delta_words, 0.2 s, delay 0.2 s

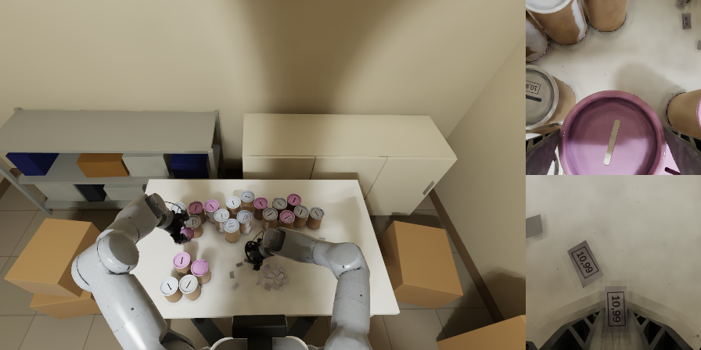R -24 1196 496, -47 88 6, 12 -1 99, 15. L -290 1032 534, 32 94 14, 39 0 -92, 70. Camera 1208, 2 77 64, 100 -3 0

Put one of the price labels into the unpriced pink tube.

R right 3 up 9 near 3 tipaway 0 close 10 L right 0 tipaway 0 close 15
